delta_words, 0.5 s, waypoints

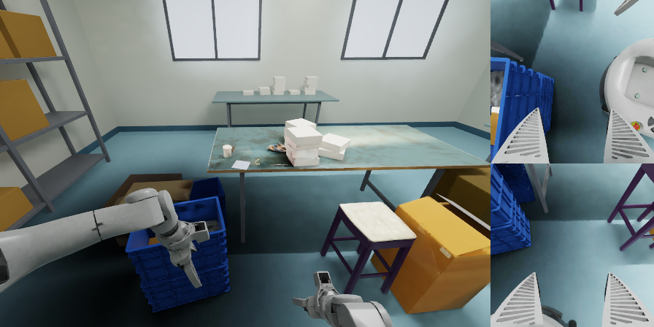R 249 848 395, -1 87 50, 100 0 1, 119. L -182 681 428, 16 98 13, 31 7 -95, 119. Base. Camera 655, 0 50 86, 100 0 0

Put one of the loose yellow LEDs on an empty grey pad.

R right 0 open 1 L right 69 up 16 near 13 tipnear 4 cw 20 tipright 1 B500500500
